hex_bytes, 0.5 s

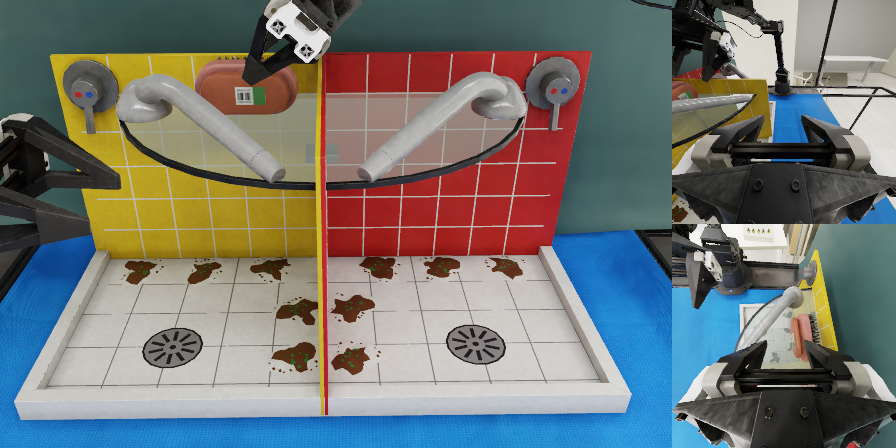R -75 183 605, -68 72 17, 8 -16 98, 62. L -178 225 403, 99 10 -2, -2 -2 -100, 63. Camera 508, 0 52 85, 100 0 0

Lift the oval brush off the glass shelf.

7E69378A987F6F87C4007800800800800800800000
